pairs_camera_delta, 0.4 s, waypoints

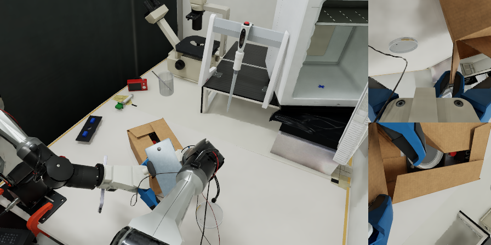R 4 129 863, -18 23 96, -40 -91 14, 2. L -57 175 810, 79 23 56, -13 -84 52, 0. Camera 820, -1 -72 -69

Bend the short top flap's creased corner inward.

R: position x=+0 y=+0 z=+0 rotation rx=+0.0 ry=-0.1 rz=+0.0 grip=-2 | L: position x=-9 y=-31 z=+18 rotation rx=+2.9 ry=-1.2 rz=+6.2
